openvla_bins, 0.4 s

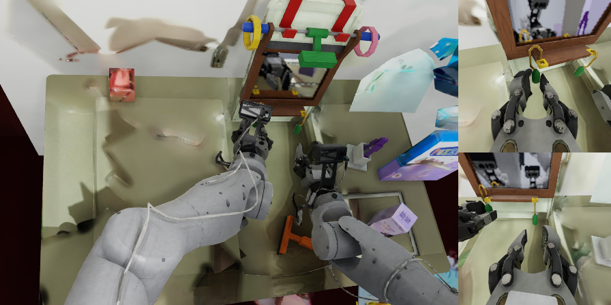R 188 -14 964, -19 -81 55, 96 -4 27, 29. L 64 -67 961, 13 -63 77, 97 22 1, 15. Camera 866, 24 -36 -90

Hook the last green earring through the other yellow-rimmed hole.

128 128 128 128 128 128 60 129 130 129 128 128 128 0
